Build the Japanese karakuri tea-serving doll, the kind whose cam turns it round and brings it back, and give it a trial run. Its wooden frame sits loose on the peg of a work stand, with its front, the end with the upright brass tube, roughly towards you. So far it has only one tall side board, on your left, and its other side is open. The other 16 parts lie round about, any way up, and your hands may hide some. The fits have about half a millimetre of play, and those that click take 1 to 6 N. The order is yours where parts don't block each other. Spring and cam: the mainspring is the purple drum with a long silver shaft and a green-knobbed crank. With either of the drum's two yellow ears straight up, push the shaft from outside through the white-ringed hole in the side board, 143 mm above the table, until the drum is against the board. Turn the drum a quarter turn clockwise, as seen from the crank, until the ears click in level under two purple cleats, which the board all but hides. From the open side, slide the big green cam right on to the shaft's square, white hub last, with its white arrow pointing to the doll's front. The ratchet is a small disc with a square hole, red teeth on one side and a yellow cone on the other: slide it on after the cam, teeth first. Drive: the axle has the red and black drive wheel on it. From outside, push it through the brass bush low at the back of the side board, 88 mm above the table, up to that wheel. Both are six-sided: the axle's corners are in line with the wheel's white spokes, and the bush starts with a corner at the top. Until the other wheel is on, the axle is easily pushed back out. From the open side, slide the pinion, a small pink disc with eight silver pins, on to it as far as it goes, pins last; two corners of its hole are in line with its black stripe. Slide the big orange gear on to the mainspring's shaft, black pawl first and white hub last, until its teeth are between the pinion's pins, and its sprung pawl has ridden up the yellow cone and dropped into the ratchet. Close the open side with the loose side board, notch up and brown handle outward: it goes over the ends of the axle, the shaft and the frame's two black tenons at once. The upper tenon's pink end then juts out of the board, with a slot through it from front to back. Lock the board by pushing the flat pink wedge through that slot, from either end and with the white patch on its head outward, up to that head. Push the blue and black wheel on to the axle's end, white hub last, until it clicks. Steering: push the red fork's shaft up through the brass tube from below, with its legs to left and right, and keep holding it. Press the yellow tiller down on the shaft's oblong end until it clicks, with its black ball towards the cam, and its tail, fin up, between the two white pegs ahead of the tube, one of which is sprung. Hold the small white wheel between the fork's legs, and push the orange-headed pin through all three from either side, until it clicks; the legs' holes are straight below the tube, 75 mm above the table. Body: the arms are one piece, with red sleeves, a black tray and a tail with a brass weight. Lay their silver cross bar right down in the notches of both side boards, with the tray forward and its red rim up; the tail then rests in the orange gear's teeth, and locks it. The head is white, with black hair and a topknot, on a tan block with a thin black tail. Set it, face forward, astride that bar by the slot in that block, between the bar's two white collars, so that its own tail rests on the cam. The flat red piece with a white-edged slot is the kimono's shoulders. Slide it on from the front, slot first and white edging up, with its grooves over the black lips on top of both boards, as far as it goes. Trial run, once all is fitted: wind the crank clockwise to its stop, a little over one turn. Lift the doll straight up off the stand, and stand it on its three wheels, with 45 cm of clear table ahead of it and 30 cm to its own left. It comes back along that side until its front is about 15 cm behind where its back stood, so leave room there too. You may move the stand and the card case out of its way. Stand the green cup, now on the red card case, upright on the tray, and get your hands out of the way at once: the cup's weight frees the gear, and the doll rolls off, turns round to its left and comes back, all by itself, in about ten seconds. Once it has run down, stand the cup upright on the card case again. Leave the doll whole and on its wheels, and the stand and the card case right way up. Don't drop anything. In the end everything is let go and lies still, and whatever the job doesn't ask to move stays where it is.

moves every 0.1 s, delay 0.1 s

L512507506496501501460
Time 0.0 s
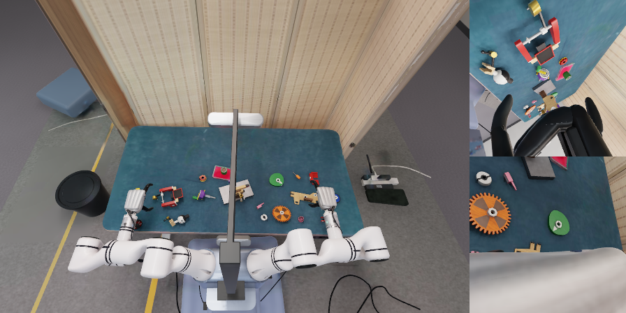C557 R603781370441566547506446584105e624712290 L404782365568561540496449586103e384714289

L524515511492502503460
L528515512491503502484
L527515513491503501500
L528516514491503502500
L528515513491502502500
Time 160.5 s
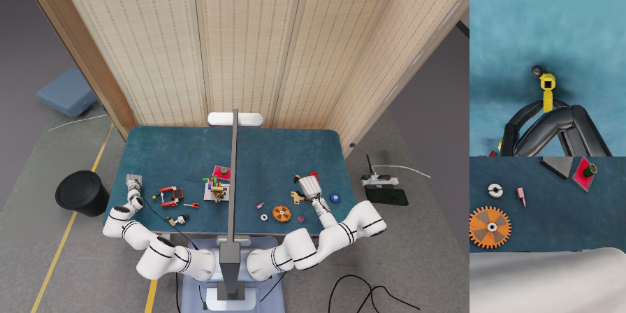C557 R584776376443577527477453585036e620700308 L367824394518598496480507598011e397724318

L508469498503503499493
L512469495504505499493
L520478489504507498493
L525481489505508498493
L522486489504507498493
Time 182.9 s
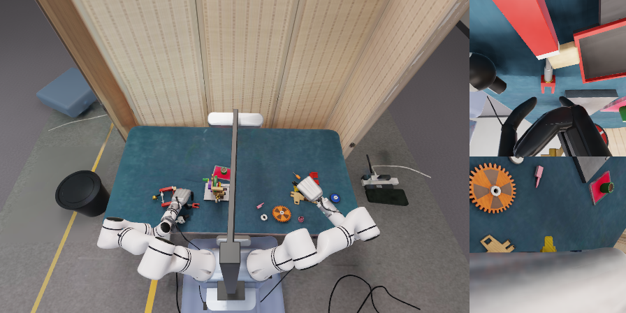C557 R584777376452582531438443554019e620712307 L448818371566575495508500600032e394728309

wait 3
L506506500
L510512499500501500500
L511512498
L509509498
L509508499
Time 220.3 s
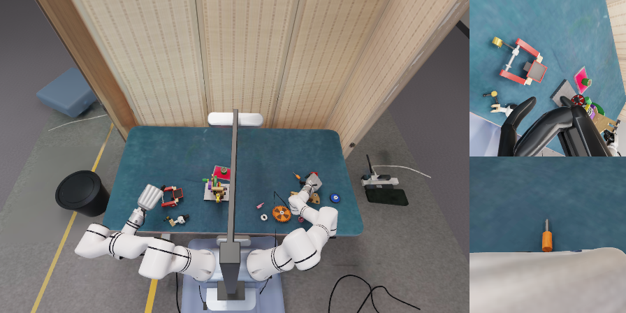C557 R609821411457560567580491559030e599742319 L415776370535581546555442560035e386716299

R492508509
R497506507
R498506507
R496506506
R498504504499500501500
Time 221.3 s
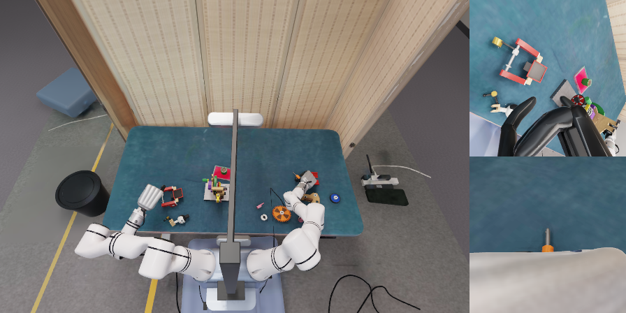C557 R604827417456560567580492560030e589745324 L415776370535581546555442560035e386716299

R500500501500500500488
hold
hold
hold
hold
R499502500500500499483
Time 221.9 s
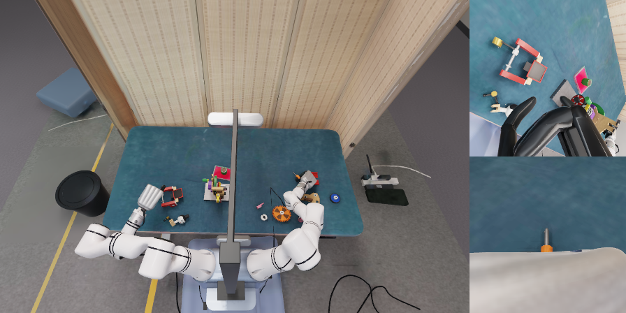C557 R604827418456560567580492559019e588746325 L415776370535581546555442560035e386716299

R499503501500500499483
R499503501500500500491
R499503500500500501491
R498503499500500500491
R498503498
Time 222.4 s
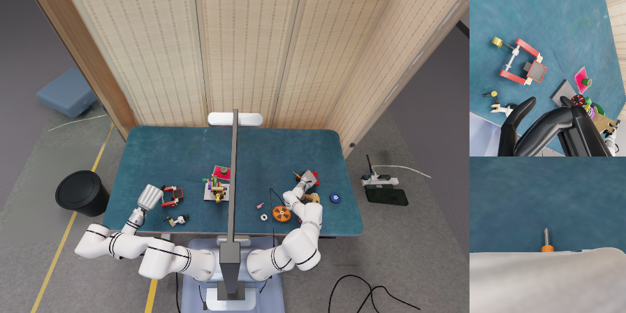C557 R605827419457560568580491559013e587746325 L415776370535581546555442560035e386716299

R498503498
R498502498
R498502498
R499502499
R499502499
R499502499
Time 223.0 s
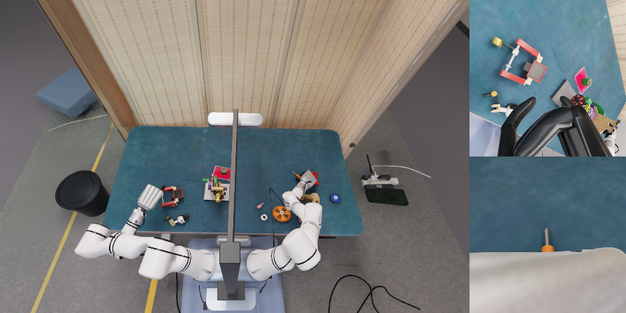C557 R604827418457560568580491559013e588746325 L415776370535581546555442560035e386716300

R498493498 L511498510496497496492
R497483498 L523496519493494493492
R499478501501499500491 L526493520493495492500
R496477499502497499491 L525494519492494491500
R492477496502496499491 L526494522492493491500
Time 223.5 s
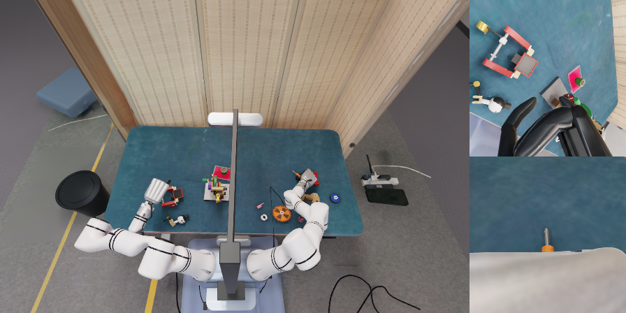C557 R603820417455560566579491561013e594742323 L424775377540582541543444571032e387712305

R491479496502495499491 L526494519493494492500
R487480494503493498491 L526495519493494492500
R482480491503490496491 L528495521492494491500
R481482491503490497491 L527494519492495492500
R480482490504490497491 L527495519492494491500
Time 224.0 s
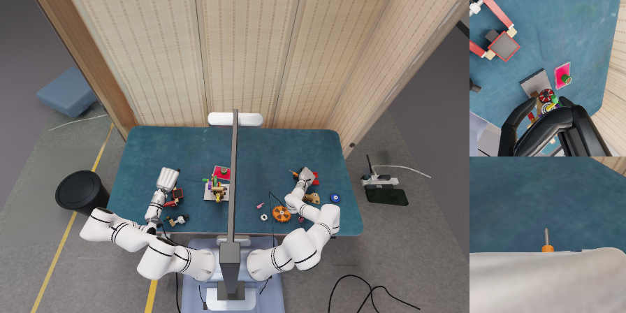C557 R595811414449559562570487570013e602738320 L436772387546581536527449581032e390709312

R476481488505488496491 L528494521492493491500
R477483489504488497491 L528495518493495491500
R478482489504488497491 L528495518493495491500
R476480488505487496491 L528495520491493491500
R477483489504489497491 L528494518493494492500
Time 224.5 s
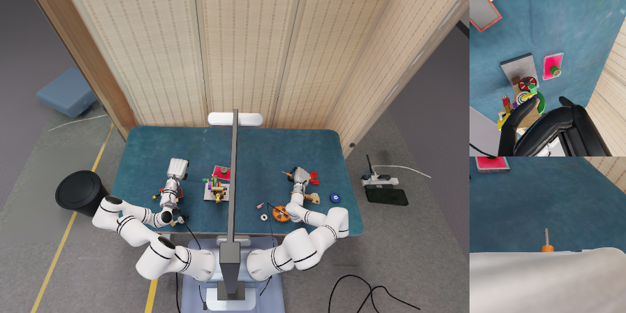C557 R583803408440559554552478582013e608734315 L448770397554578531509458590032e397708322

R478483489504489497491 L525494513493494492500
R475480488505487496491 L523494510492493491500
R478483489504489497491 L520493509493494492500
R478483489504489497491 L517493503492494493500
R476481488505487496491 L514492500491492493500
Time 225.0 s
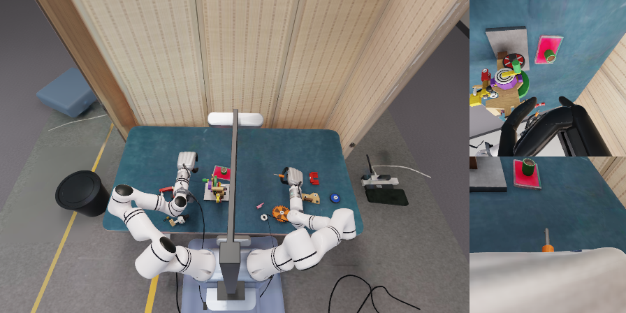C557 R571795402432559544532470590013e612730313 L459767403561574527493471596032e406705332

R477482489505488497491 L513491499493494494500
R477483489504489497491 L511492496493494494500
R475482488504487496491 L510492492491492493500
R476482489504488497491 L510491493492493494500
R477482489504488497491 L509491493492493494500
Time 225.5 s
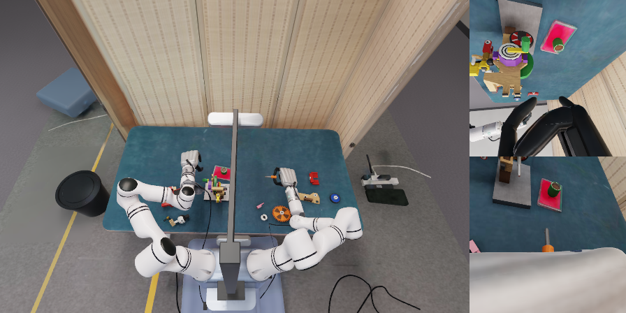C557 R557785395427561531507462592013e615724312 L466763400567570524476490597032e412700336

R474481488505487497491 L509491492492492493500
R476483489504488497491 L508491494493493494500
R476483488504488497491 L508491493492493494500
R474480488505487497491 L509490492491492493500
R476483489504488497491 L508491493493494494500
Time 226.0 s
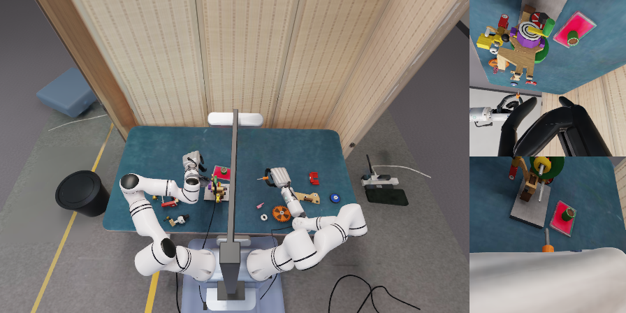C557 R546778389425563520487456589013e616718313 L470759396572566522465507593032e416696338

R476483489504488497491 L508493491493495493500
R474481487505487497491 L508494489492495491500
R476482489504488497491 L508493491493496492500
R476483489504488497491 L507495489493498491500
R473481487505487497491 L508496486492499489500
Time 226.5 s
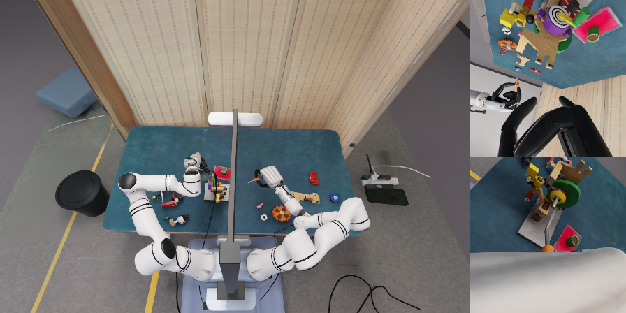C557 R533770383426567508465452580013e615711317 L474756390579558519460525588032e416693338

R476482488504488497491 L506496487493499490500
R476482489504488497491 L507496486494500490500
R474480488505487497491 L507497483493500488500
R475481489504488498491 L506498485493500489500
R476482489504488497491 L507497486493500490500
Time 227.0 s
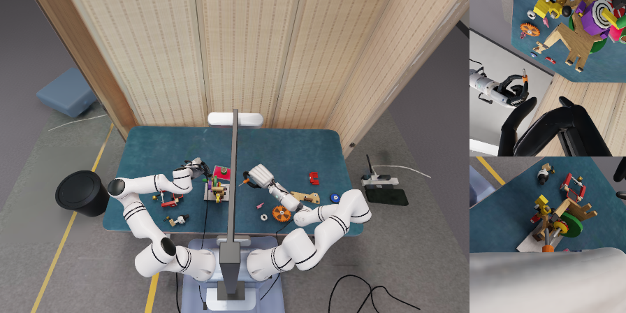C557 R519760376430571495444449566013e613702321 L478754382590542512467546583032e408695332

R474480488505487497491 L509496484493501488500
R476481489505488498491 L507497486494500489500
R478483490505489497491 L506498487494500490500
R479484491504490497491 L506498487494501491500
R481485491503491498491 L506498489495500492500
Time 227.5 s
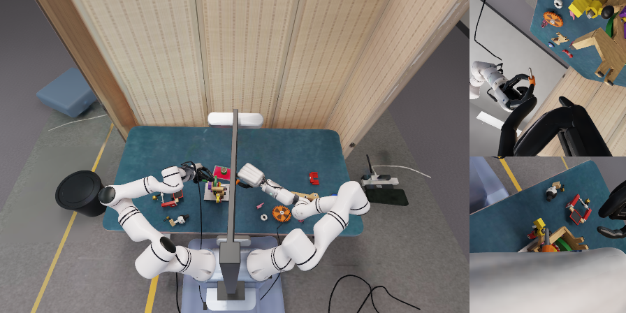C557 R507753370436575486429449550013e609695325 L482753374596527507478560577032e401698328

R485489493503493499491 L505498491496500493500
R489491496503495499491 L504499493497500495500
R495494499502497500491 L504499493497500495500
R499496500 L505498492497500494500
R500498502 L504499492497500494500
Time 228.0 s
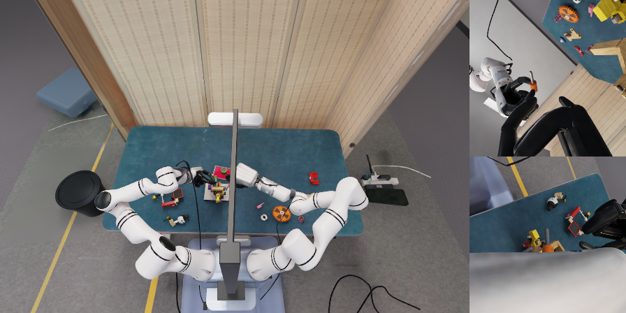C557 R503750368438577483425449543013e607691327 L484752370598517506484567573032e398701324

R500498502 L504499493497500495500
R500498502 L504499493497500495500
R499498501 L504499493497501495500
R500498501 L503499494497501496500
L502499498
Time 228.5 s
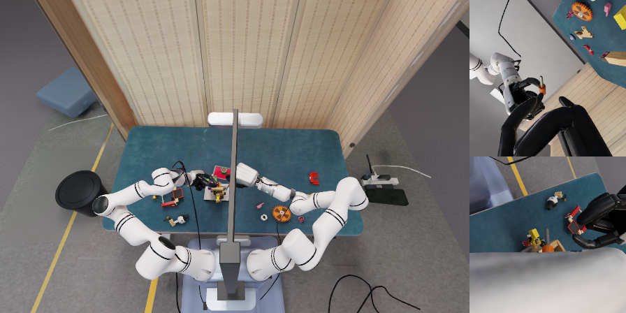C557 R503750368438577483425449543013e607691327 L485752367599509504490571569032e396704322

hold
hold
hold
L513498503500499499500
L525497505500498498500
L519498502
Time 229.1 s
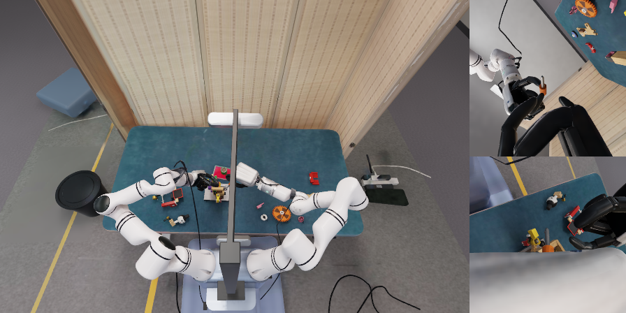C557 R503749368438577483425449542013e607691327 L489751368600507506490572569032e398704324

L515499500
L517499502
L516499501
L512500501
L511499501
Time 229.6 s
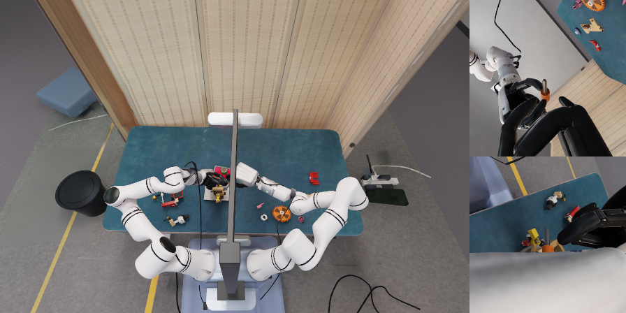C557 R503749368438577483425449542013e607691327 L497750369600507506491572569032e404703330

L510499500
L508500500
L507500501
L507500501
L504500500
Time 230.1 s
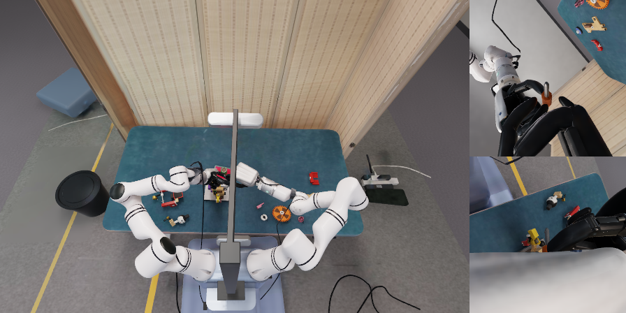C557 R503749368438577483425449542013e607691327 L502749369600507506491572569032e408702334

L502501500
L501501500
L501501500500500500488
L501501500500500500488
hold
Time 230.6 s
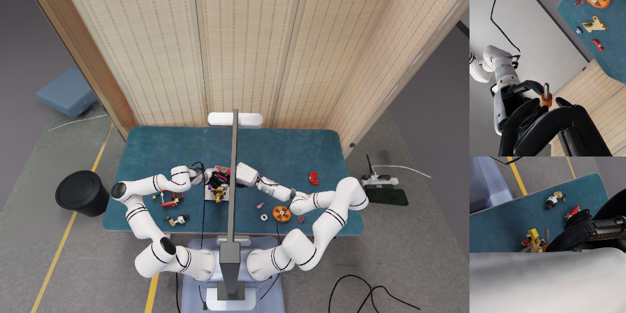C557 R503749368438577483425449542013e607691327 L503749369600507506491572569021e409702334

hold
hold
hold
L502501499500500500484
L503501499500500500484
L501502499500500501491
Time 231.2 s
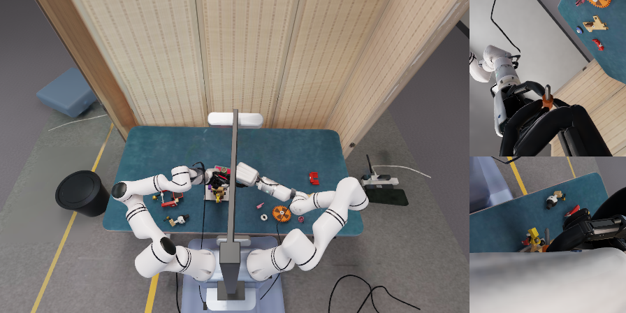C557 R503750369438577484425449543013e607691327 L504750369600506506491572569014e409702335

R498499498 L500501499500500501491
R498499498 L500501499500500500491
R498499499
R498499499
R499499499
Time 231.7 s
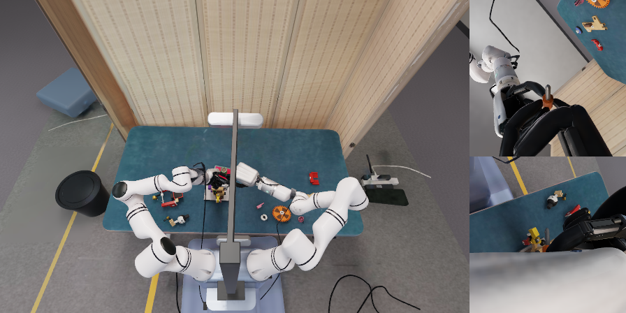C557 R503750369438577484425449543013e607691327 L504750369600507507490572569014e409702335

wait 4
R499498499500500500516 L487506505504500506491
R499498499500500500516 L474511510508500511491
R500498499500500500510 L472512512507499512491
R502499500 L467513515508497513491
R503501501 L469511513510499512491
R503501501 L475510509507499510491
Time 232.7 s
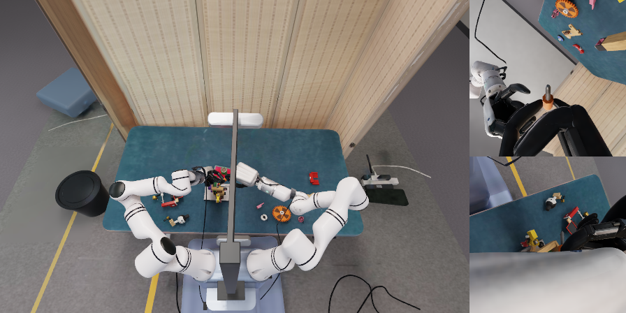C557 R503748368438577483425449542020e607690326 L493754373597522508480560578013e408699333

R502502501500500499509 L475509509507499510491
R502502501500500499509 L472510511509500512491
R502502502500501499506 L475509509507500510491
R502502502 L475510508507500509491
L470512510509500510491
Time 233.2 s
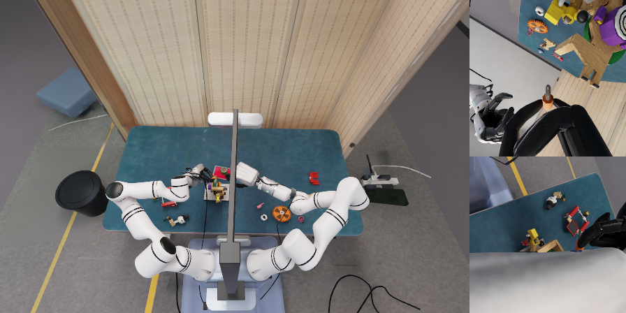C557 R503748368438577484425449542025e607690326 L479760379591539513470542586013e405698331

L472511509507500509491
R503499503 L473511508506501508491
R506497506 L470512509507502509491
R507497508 L469514508507501509491
R509497509 L469513507507502508491
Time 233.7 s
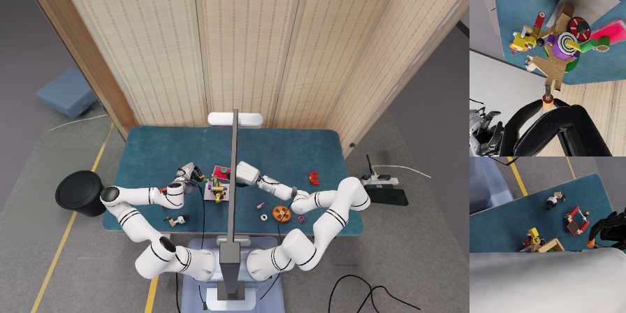C557 R505747370438577483425449542025e607688325 L464766384584552518466524591013e400700326

R511497509500501500500 L469514506507503508491
R513497511 L467514507507502508491
R508498507 L481508504504501504491
R514501507500504500500 L480508500504502504491
R521503507499506501500 L471509500508504507491
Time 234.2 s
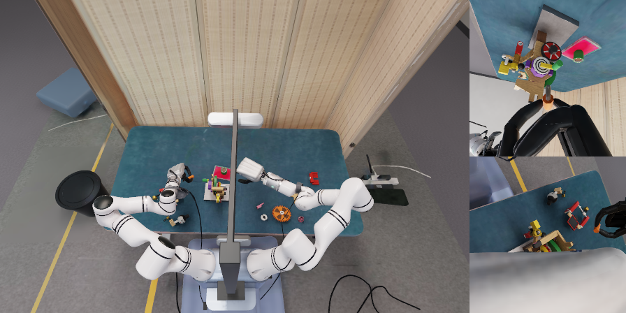C557 R509746373438577484426449544025e608686323 L452771387579559520468511594013e394704318

R522503507499506501500 L467512497507503507491
R524506505499507500500 L470508492508505506491
R530510505499509501500 L468506488509506506491
R528511503499509501500 L468506486508505505491
R528511501499509501500 L470504483508506505491
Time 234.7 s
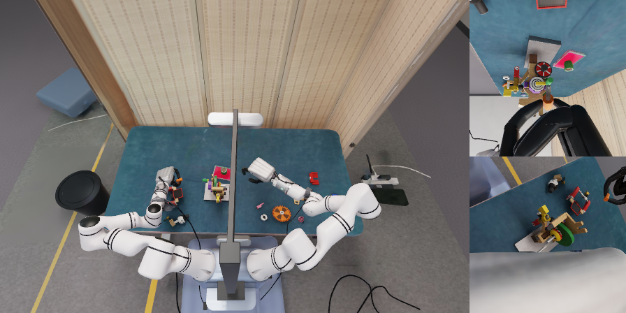C557 R522749376435576491433449554025e612687318 L437775384574564523476493597013e386708300

R529512500498510502500 L469503480508507505491
R532515500498511502500 L467503478508507505491
R518509500498507501500 L479502487505504504491
R518509500499507501500 L479504486505503504491
R525511500499509501500 L476499484509506503491
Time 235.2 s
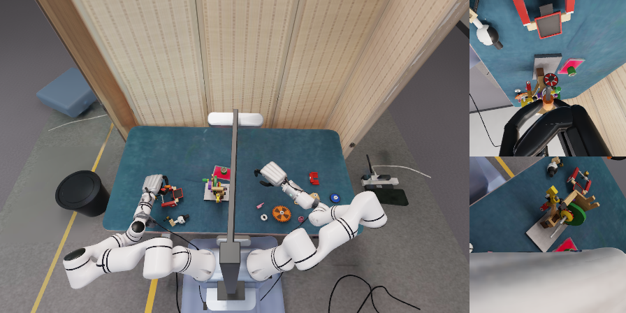C557 R536755376433574501444449565025e617690311 L424775375573564524489476597013e385711273

R532515500498511501500 L465505478508506506491e515512453
R520508501499507501500 L477507485504504506491e506499482
R521510501499507501500 L489504494502502506491
R528512501499510501500 L496501499
R534516501498512501500
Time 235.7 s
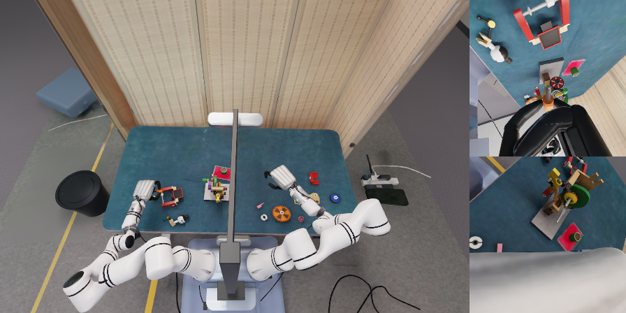C557 R550761376432573510456450575025e620694306 L415777370570567525496469595013e388715260

R533515501498511502500 L499498500
R534516501498511501500 L499498500
R533515501498511501500
R533514501499512501500
R533515501499512501500
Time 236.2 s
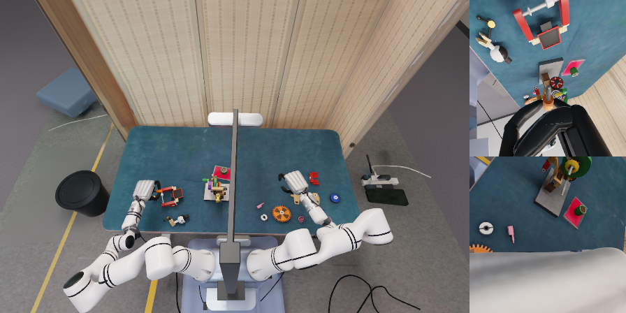C557 R565768376433572520472451582025e622699300 L415776370570566525495469595013e388715260

R530514501498510501500
R519509501499506500500
R515507500500505500500
R516508500499506501500
R517508500499506500500
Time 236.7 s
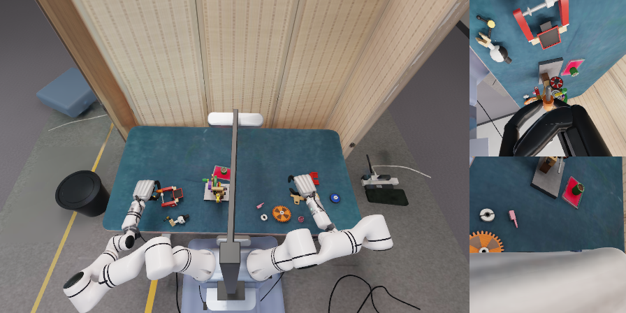C557 R577773377435571528485452587025e623703297 L415776370570566525495469595013e388715260

R513506500499505500500
R511505500499504500500
R509504501
R508503501500502500500
R508504500500503500500
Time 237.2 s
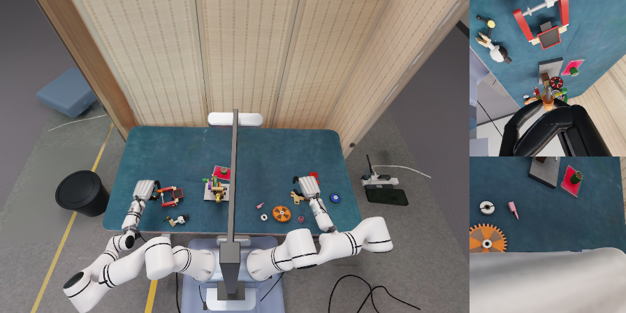C557 R581775377437571531490453588025e624704296 L415776370570566525495469595013e388715260

R508504500500503501500
R507503500500503500500
R505502500
hold
hold
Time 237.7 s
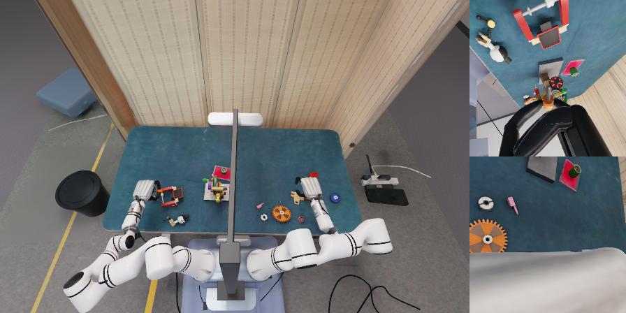C557 R584776377438571533493453588025e624705295 L415776370570566525495469595013e388715260

hold
R492509495500495494523
R484518490500490488523
R479523487500487487513
R480523487500488487505
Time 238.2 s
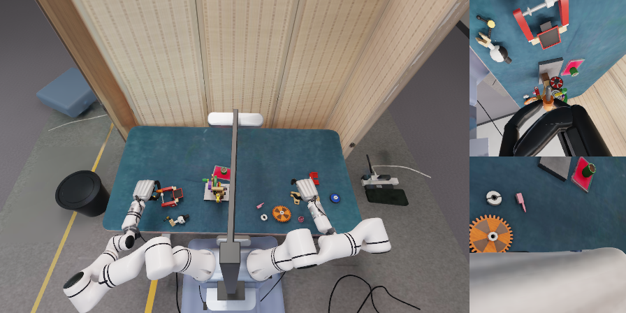C557 R579782373444579527476454586044e623707296 L415776370570566525495469595013e388715260

R481523487499488486500
R480522487499488486500
R480522487500488486500
R479523486500487487500
R480523486499487487500
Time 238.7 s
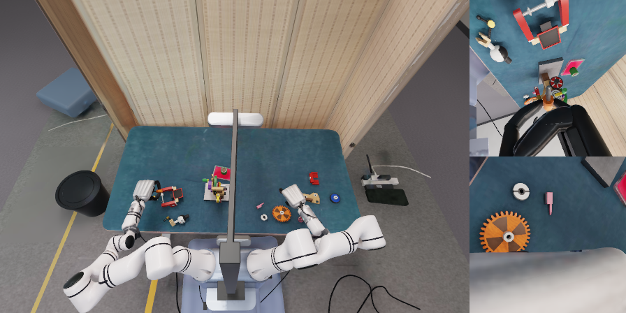C557 R568793367462591517447464577044e622711300 L415776370570566525495469595013e388715260

R481523486499488486500
R479522486499488486500
R478522486499488487500
R478522486499488487500
R478522485499488487500
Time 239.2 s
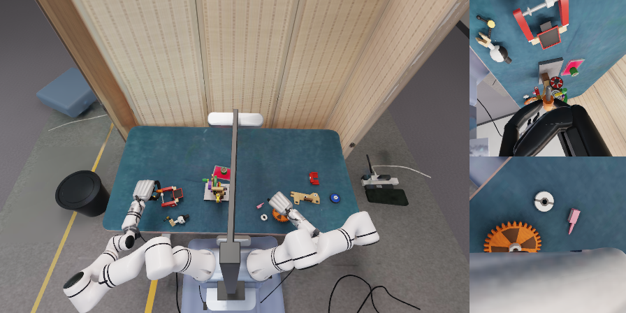C557 R559804361486598511424482562044e620716305 L415776370570566525495469595013e388715260

R479520486499489489500
R483517488499491491500
R487514490499492492500
R492508493499496496500
R493506494499497497500
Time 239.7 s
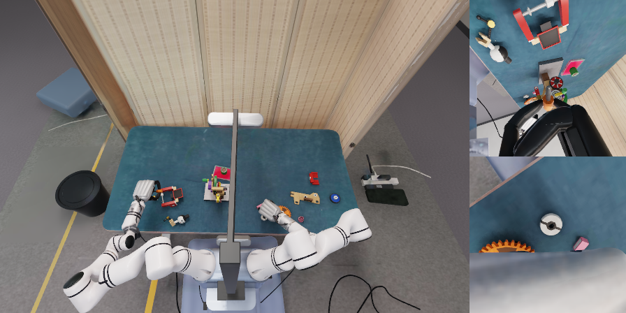C557 R551811357500600510414495551044e618720309 L415776370570566525495469595013e388715260

R493507495499496496500
R492507494499496496500
R494506495499497496500
R494506495499497497500
R494506496500497498500
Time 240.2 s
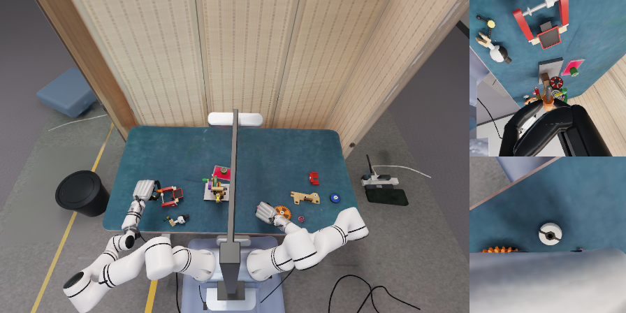C557 R549814355506599509411501546044e616722311 L415776370570566525495469595013e388715260

R494506495500497497500
R497506496499497497500
R497503497
hold
hold
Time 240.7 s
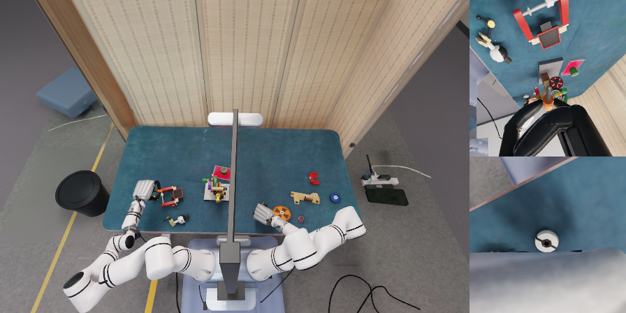C557 R546816354509599509409504542044e615724312 L415776370570566525495469595013e388715260

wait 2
R502509500
R503515501
R503515500
R502512500
R502510501
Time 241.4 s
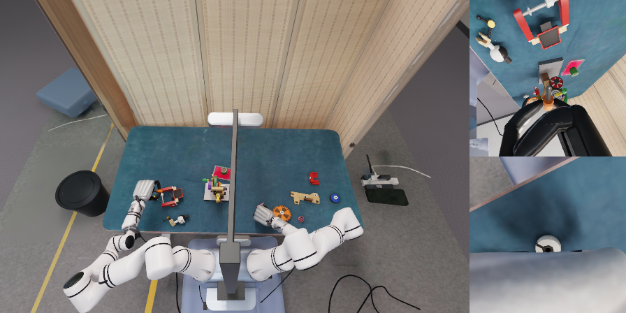C557 R547822354509599509409505542044e614727312 L415776370570566525495469595013e388715260

R501508501
R501507501
R501507500
R501506501
R501504501
